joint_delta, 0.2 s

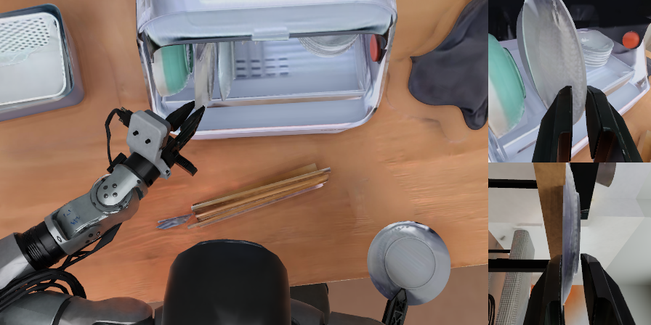R joints 39 -13 7 19 -65 -2 -72, 43 -271 6, 95 -30 0, 0 0 100, 13. L joints -35 82 -35 -40 -85 1 17, 308 73 190, 79 -59 -19, -57 -81 14, 10. Camera 106 -2 940, 17 0 -99, 3 -100 0

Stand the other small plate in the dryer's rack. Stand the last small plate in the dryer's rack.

R563485495380506514555487 L404414468594466596530490
